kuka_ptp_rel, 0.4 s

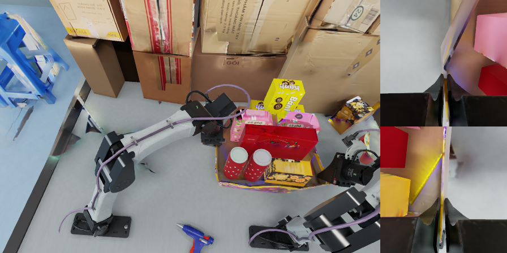R joints -55 80 65 -73 -39 -54, 193 -435 146, 53 35 -78, 10 -93 -35, 5. L joints -51 118 109 -56 -2 -51, 285 -78 143, 30 -32 -90, -5 -95 31, 4. Camera -98 15 901, 51 1 -86, 6 -100 3

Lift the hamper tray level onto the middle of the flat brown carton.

R: PTP_REL {A1 -0.04, A2 0.08, A3 0.20, A4 -0.13, A5 0.00, A6 -0.21}
R: GRIP(0.0)
L: PTP_REL {A1 -0.06, A2 0.23, A3 0.43, A4 -0.36, A5 -0.08, A6 -0.07}
L: GRIP(0.0)
